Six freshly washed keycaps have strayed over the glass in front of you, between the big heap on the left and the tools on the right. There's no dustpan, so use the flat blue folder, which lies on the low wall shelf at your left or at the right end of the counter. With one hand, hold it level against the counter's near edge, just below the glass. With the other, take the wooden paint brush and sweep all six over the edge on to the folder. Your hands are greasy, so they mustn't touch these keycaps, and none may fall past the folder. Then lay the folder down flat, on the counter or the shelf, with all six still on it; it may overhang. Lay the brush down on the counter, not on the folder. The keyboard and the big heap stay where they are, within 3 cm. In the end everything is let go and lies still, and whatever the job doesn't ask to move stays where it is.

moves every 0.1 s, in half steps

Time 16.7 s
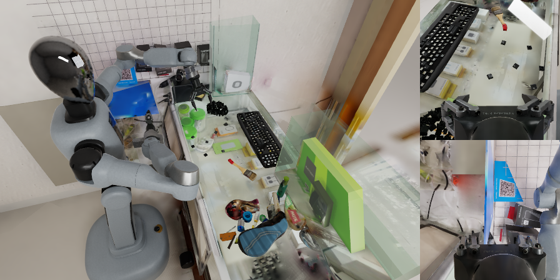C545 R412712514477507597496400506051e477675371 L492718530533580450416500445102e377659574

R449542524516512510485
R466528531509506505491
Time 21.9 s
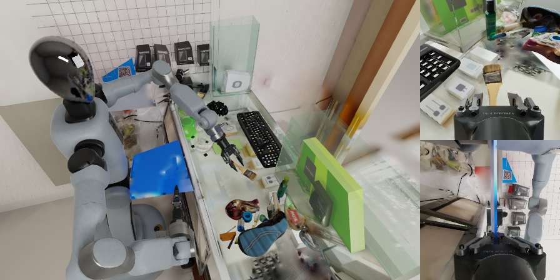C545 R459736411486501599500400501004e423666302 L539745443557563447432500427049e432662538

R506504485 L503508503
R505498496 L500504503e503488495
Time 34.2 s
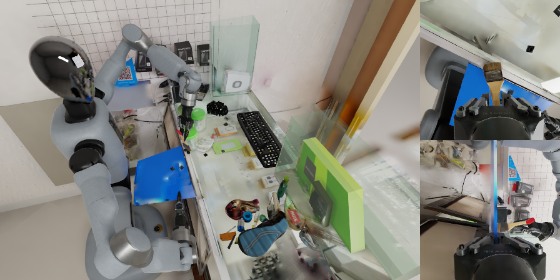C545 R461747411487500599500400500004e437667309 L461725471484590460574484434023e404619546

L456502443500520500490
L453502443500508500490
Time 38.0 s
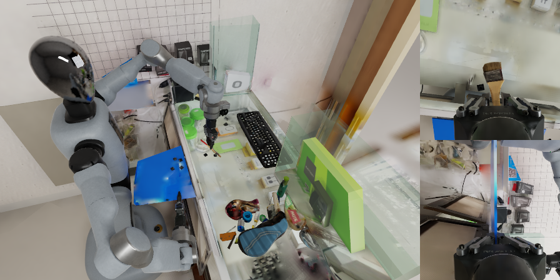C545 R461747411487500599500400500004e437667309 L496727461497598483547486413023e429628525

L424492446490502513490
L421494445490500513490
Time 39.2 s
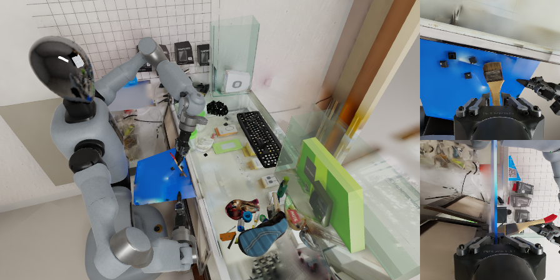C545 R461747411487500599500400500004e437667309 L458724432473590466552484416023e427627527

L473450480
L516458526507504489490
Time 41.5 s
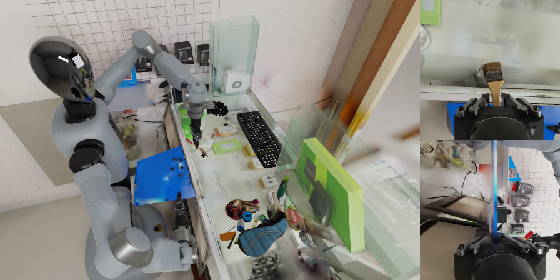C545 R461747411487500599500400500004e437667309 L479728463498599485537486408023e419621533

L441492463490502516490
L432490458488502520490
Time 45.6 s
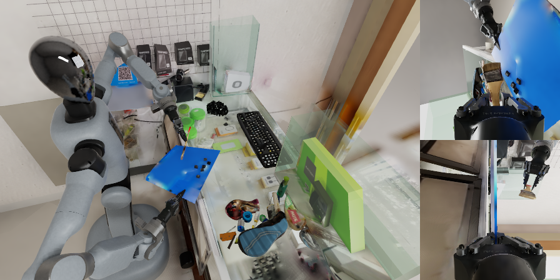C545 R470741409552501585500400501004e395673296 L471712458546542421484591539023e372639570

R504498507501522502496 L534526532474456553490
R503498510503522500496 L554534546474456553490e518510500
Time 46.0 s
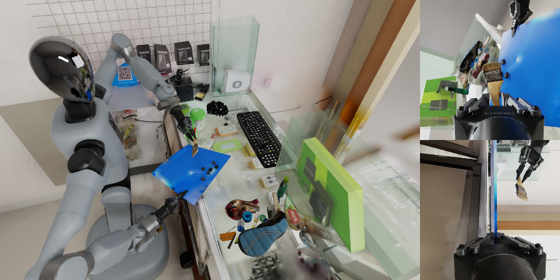C545 R473742409567501574500400501004e395676296 L482719467553545429440580506023e376640570

R506494511501522502496 L575544563474454553490
R508496509501522502496 L578544563474456553490
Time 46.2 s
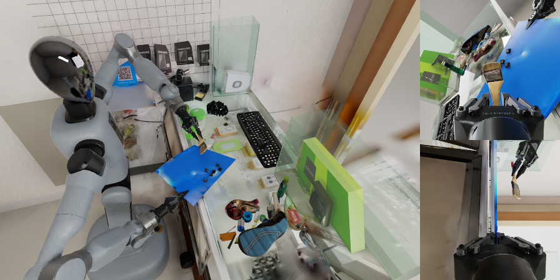C545 R474742409574502568501400502004e391680297 L489723473555549433426565487023e381639569

R508492509504522499496 L579542565474456553490
R508494509504522499496 L579544567475454552490
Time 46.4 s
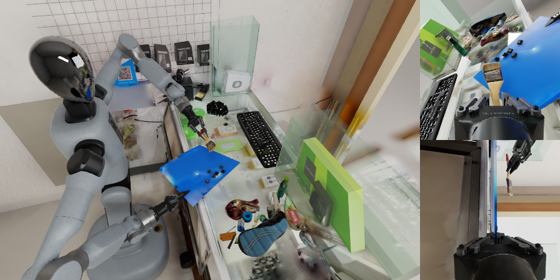C545 R476742409579501561501400501004e386685298 L497728480556554437418547467023e386640567

R508494509503524500496 L579542567475454552490
R503496510502516499496 L575542563474454553490e554522487
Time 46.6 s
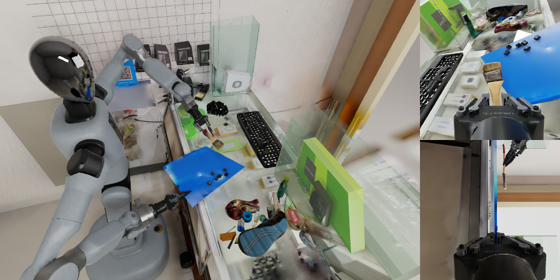C545 R477743409584502554501400501004e381691300 L504733486555559440418525449023e391641565

R502498512503508497496e444548523 L578542563474454553490e555528485
R501506507e447538520 L555548545483470532490
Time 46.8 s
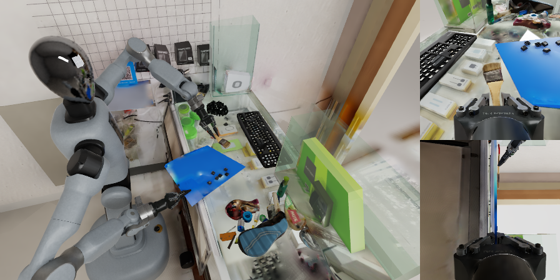C545 R477743410585501552501400500004e376695301 L511737491553563443423506436023e397644564

R501510502 L535552530493486514490
R500508503 L510546512498494507490
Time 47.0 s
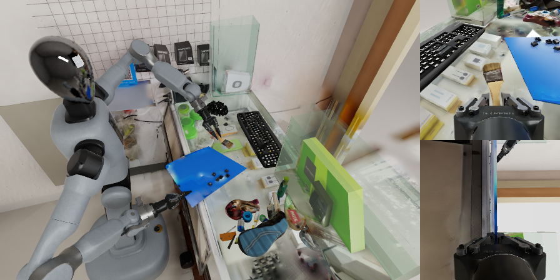C545 R478744409586500551501400500004e374697303 L513742494553563444426502433023e399646563

R497506505 L504532502
R495504507e473514512 L500518497
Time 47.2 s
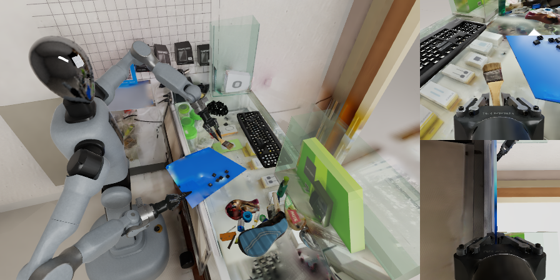C545 R478745409586501551501400500004e374698303 L514744494553564444426502432023e401647563

R496500508e467514514 L499512498
L502506499
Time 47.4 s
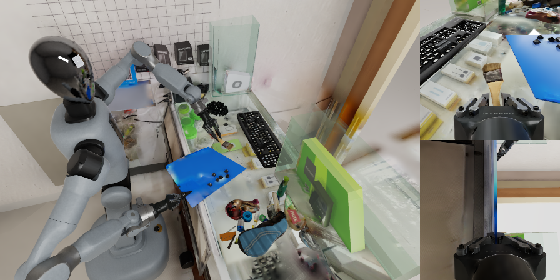C545 R478745409586500552500400500004e370700304 L514745494553564444426502432023e401647563

R495498504 L499504498
R494498505 L499504498
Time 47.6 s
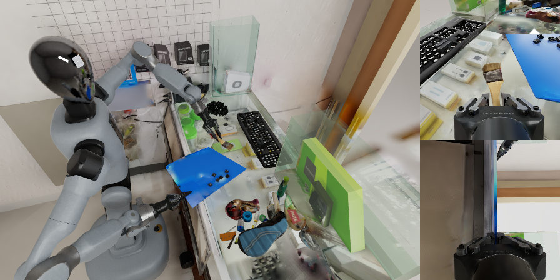C545 R478745409586500551500400500004e370700305 L514746494553564444426502432023e401647563

R494498505
R495498504
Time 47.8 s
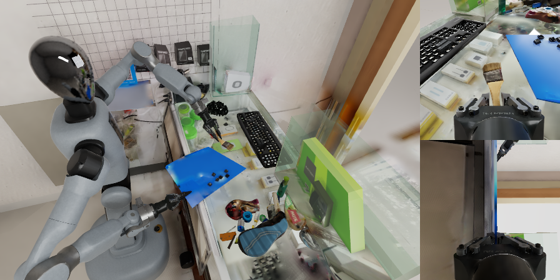C545 R477745409586500552500400500004e370700305 L514746494553564444426502432023e401647563

hold
hold
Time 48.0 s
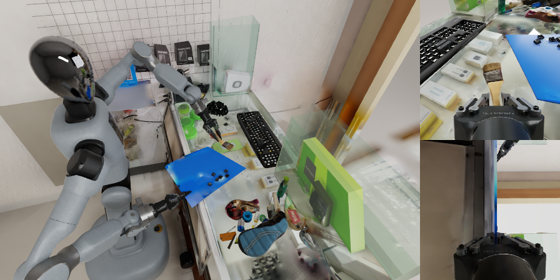C545 R477745410585500552500400500004e370700305 L514746494553564444426502432023e401647563

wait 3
R501500502500500500527 L500500500500500500523
R501500502500500500527 L500500500500500500523
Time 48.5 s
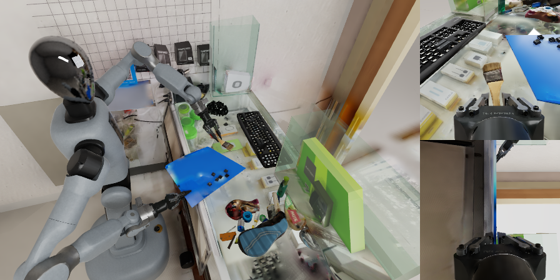C545 R477745410585500552500400500009e370700305 L514746494553564444426502433025e401647563

R500500500500500500520 L500500500500500500519
R500504497498502501506 L500500500500500500506
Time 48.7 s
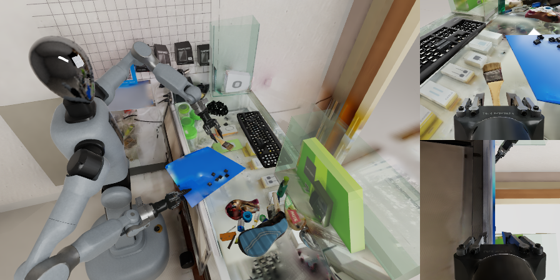C545 R477745410585500552500400500029e370700305 L514746494553564444426502433044e401647563

R502504499
R500504500
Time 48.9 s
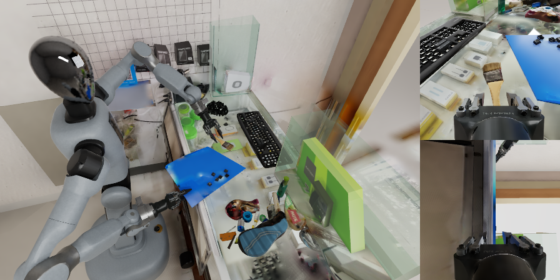C545 R477745410586500552500400500030e369700305 L514746494553564444426502433044e401647563

hold
R496502493 L500490500
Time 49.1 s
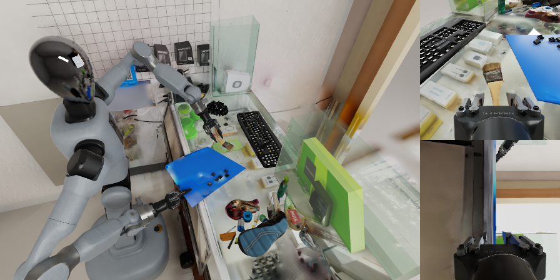C545 R477745410586500552500400500030e369700305 L514746494553564444426502433044e401647563

R491502486 L500480500
R477502469 L492446506
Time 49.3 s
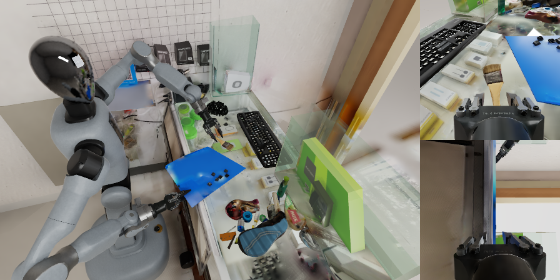C545 R476745408586500551500400500030e369697304 L513743494552564444426502433044e400646563

R469502456 L486420511
R462506448e471440490 L482406520
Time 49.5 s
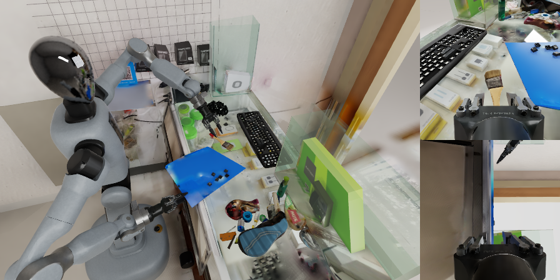C545 R472744403586499552500400500030e367692303 L512735496553564444426502433044e395643564

R461506444e469438494 L474406522
R467508447 L480430519
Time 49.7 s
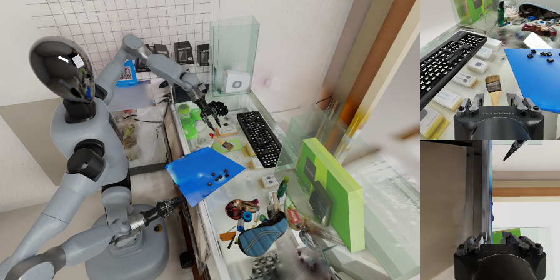C545 R469744398586499552500400500030e364686302 L510726499553564444426502432044e390640566

R472508456 L488458510
R480506470 L490484503
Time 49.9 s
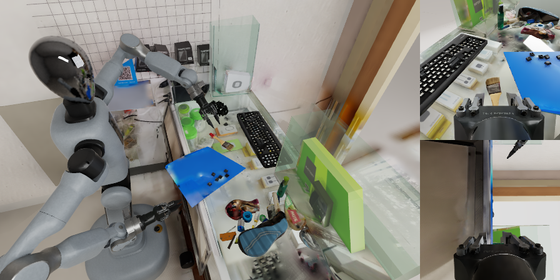C545 R466744395586500551500400500030e363683302 L509723499553564444426502433044e388639566

R488506482 L496494501
R495504491
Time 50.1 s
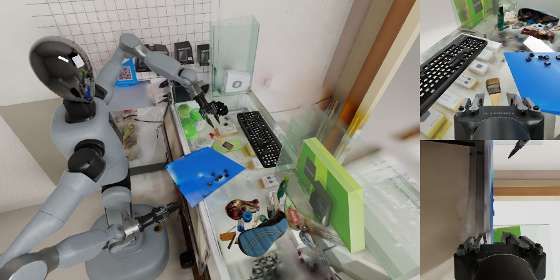C545 R465745393586500552500400500030e363681302 L509722499553564444426502433044e388639566

R499502496
hold
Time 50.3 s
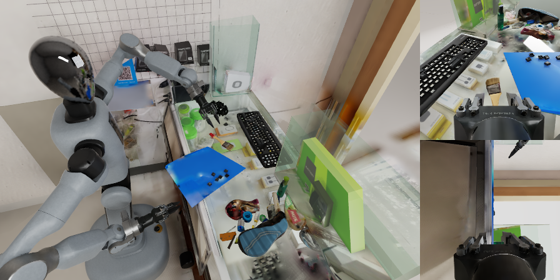C545 R465745393586500551500400500030e363681302 L509722499553564444426502433044e388639566

hold
hold
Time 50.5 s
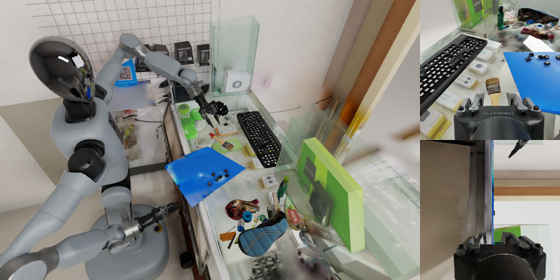C545 R465745393586500551500400500030e363681302 L509722499553564444426502433044e387639566

hold
hold
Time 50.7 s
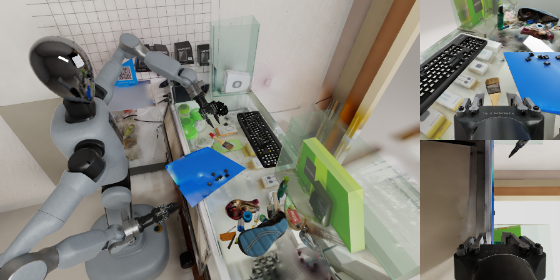C545 R465745393586500551500400500030e363681302 L508722499553564444426502433044e387639566

hold
hold
